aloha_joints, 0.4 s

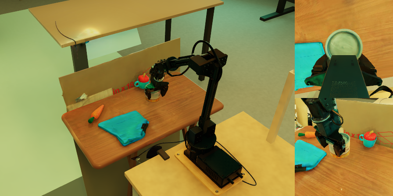R joints -1 -6 36 -3 46 14, 277 -8 92, 23 -4 -97, -22 -98 -1, 55. Camera -501 563 818, 65 -45 -61, -56 -83 0
[-0.016, -0.106, 0.627, -0.051, 0.797, 0.239, 0.98]

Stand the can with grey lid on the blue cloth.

[0.430, -0.144, 0.683, -0.135, 0.810, 0.492, 0.87]
